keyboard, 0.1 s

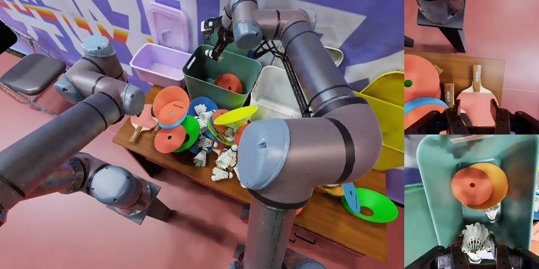R 75 546 680, -18 95 26, -52 13 -84, 45. L -283 649 449, 0 100 -1, -95 0 32, 55. Camera 804, 1 88 47, 100 -1 0

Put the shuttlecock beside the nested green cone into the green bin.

R> a4 f26 w3 x40 L> a1 f1 s1
